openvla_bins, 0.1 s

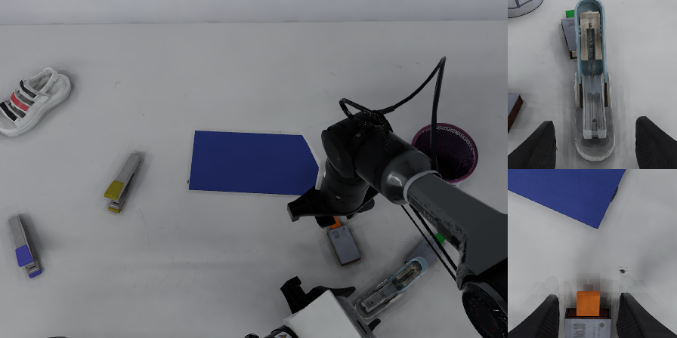R 114 64 900, 0 43 90, 94 -31 15, 31. L 131 183 828, 72 -22 66, 56 75 -36, 43. Camera 868, 0 -44 -90

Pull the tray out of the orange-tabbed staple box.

128 128 127 128 128 128 93 128 128 128 128 128 128 127
